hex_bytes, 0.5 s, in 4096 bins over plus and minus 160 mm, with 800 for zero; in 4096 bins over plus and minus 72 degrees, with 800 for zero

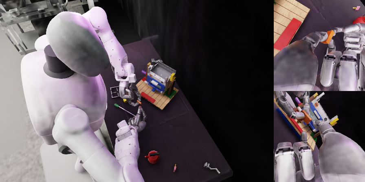R 12 957 523, 2 -17 99, -26 -95 -16, 29, tips -51 -74 196, -47 -111 196, -27 -77 96, -7 -80 91, 11 -88 81. L 2 953 569, 79 30 -53, -61 32 -72, 7, tips -43 87 188, -44 102 189, -27 77 97, -6 80 92, 12 87 83. Camera 1063, -1 83 56, 100 1 0

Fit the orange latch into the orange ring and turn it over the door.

80380489E80B8367B3A9A800800800800800800800800800800800800800800800800800800800800800FFF800800800800800800800800800800800800800800800
